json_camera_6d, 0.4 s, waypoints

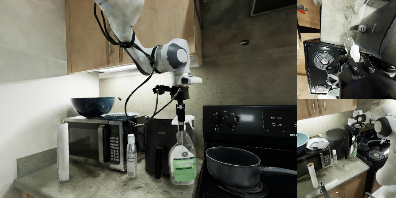R 136 115 599, 6 100 7, 21 -8 98, 32. Camera 391, -3 -100 0
{"arm": {"position": [0.136, 0.115, 0.599], "rotation": [-0.977, 0.040, 0.210, 0.206, -0.077, 0.975], "gripper": 0.032}}

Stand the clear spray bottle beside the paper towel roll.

{"arm": {"position": [0.126, 0.108, 0.584], "rotation": [-0.982, 0.042, 0.183, 0.179, -0.076, 0.981], "gripper": 0.000}}
